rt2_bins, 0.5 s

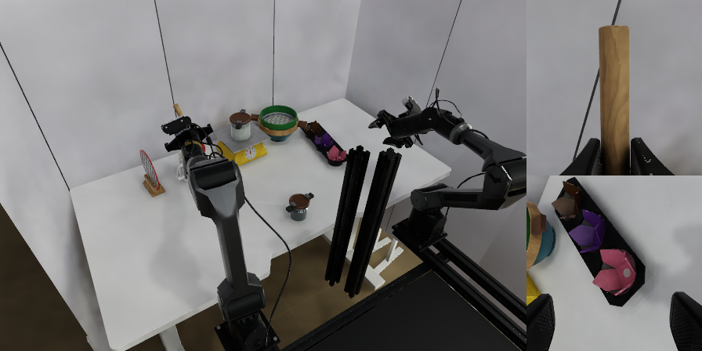R 242 -331 179, 76 -1 -64, -57 -48 -67, 65. L 538 196 223, 96 -27 -6, -24 -92 30, 15. Camera -393 497 848, 64 -40 -66, -53 -85 0

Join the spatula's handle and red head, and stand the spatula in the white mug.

0 128 128 129 127 127 128 90 142 136 129 139 119 137 231
